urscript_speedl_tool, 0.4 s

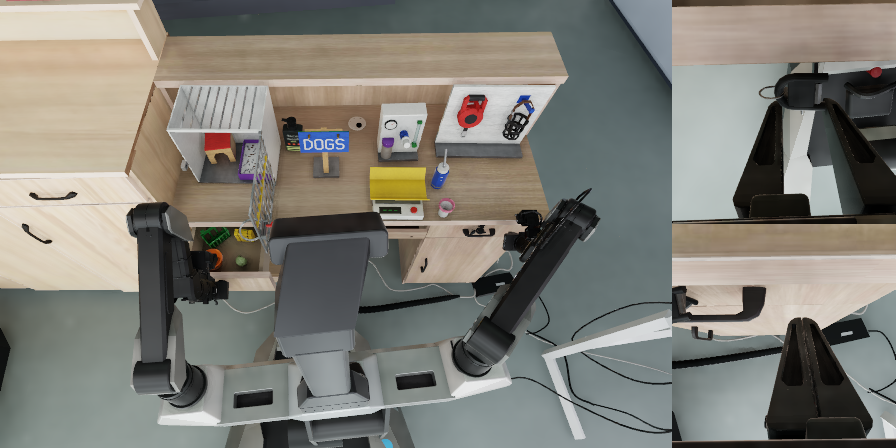R 523 1038 498, 0 70 71, 100 0 0, 0. L -358 1046 321, 1 96 28, 100 -1 0, 24. Camera 997, -1 89 46, 100 2 0

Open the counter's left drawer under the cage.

speedl(in_tool([0.000, 0.000, 0.000, 0.00, 0.00, 0.00]), a=5) # right
rq_move(255) # right
speedl(in_tool([-0.052, 0.000, -0.010, 0.00, -0.14, 0.00]), a=5) # left
rq_move(255) # left
